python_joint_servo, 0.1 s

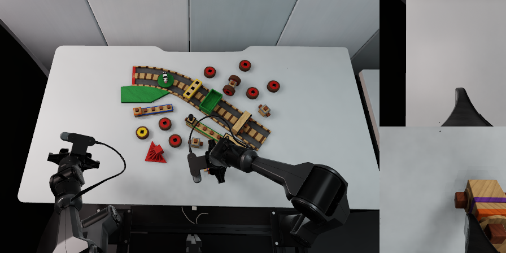R joints 54 106 -58 -4 42 -49, 203 -38 69, 9 6 -99, 97 24 10, 31. L joints 28 60 -19 0 9 42, 212 423 150, 53 41 -74, -4 -86 -50, 42. Camera -5 37 954, 37 1 -93, 2 -100 0
right.servo_j([0.943, 1.843, -1.013, -0.076, 0.741, -0.852])
right.gripper.move(0.031)
left.servo_j([0.491, 1.041, -0.334, 0.001, 0.152, 0.739])
left.gripper.move(0.042)

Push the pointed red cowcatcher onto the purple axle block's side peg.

right.servo_j([0.899, 1.831, -1.028, 0.105, 0.750, -0.521])
right.gripper.move(0.016)
left.servo_j([0.408, 1.170, -0.308, 0.248, -0.151, 0.583])
left.gripper.move(0.041)
